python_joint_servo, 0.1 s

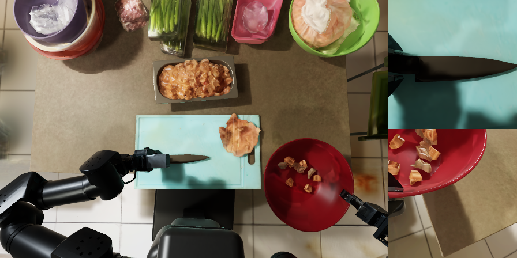R joints 90 -45 -81 -115 -90 62 22, 153 -537 116, 43 29 -85, -21 -89 -41, 5. L joints -22 70 -53 -151 24 68 -34, 239 164 27, 4 -38 -93, -100 -9 0, 27. Camera 294 16 930, 8 1 -100, 6 -100 -1
right.servo_j([1.563, -0.785, -1.418, -2.000, -1.573, 1.090, 0.385])
right.gripper.move(0.005)
left.servo_j([-0.387, 1.219, -0.917, -2.632, 0.412, 1.184, -0.598])
left.gripper.move(0.027)

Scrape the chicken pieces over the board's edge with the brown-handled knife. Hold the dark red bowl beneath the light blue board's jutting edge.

right.servo_j([1.504, -0.868, -1.397, -1.924, -1.737, 1.098, 0.189])
right.gripper.move(0.000)
left.gripper.move(0.000)
